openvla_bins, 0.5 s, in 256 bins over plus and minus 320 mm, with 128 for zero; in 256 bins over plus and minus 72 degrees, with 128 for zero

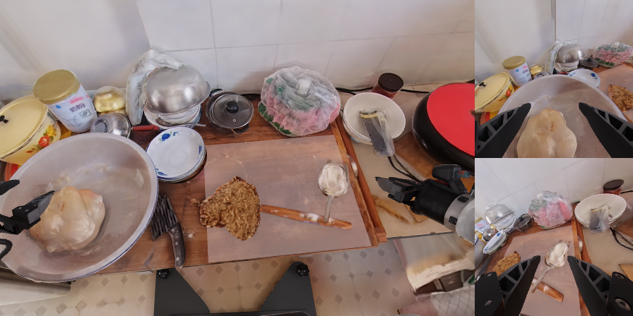R 354 58 645, -39 -31 86, 91 3 42, 48. L -432 69 561, 24 -40 88, 95 26 -14, 82. Camera 781, 0 -50 -87

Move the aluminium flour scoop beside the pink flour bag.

107 145 142 85 141 155 147 128 128 128 128 128 128 255
